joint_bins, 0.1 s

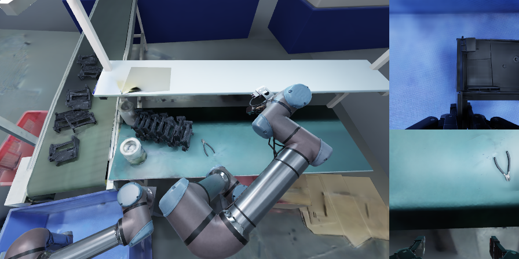R joints 44 -127 111 -95 -71 -41, 372 -347 419, 48 -2 -88, 1 100 -1, 88. L joints 206 -7 84 -166 -92 104, -380 772 -426, 5 0 -100, -22 98 -1, 15. Camera -127 -23 1032, 53 -1 -85, 3 -100 2

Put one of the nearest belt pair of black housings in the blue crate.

128 128 128 128 128 128 255 128 128 128 128 128 128 0
